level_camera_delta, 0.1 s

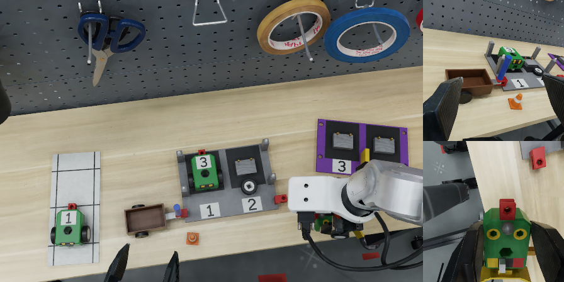R 175 721 142, -21 98 -4, 8 6 100, 40. L -92 708 82, 23 15 96, 94 -30 -18, 75. Camera 787, 0 94 35, 100 0 0

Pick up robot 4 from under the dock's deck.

R480485505495514519490 L505491500500503484499
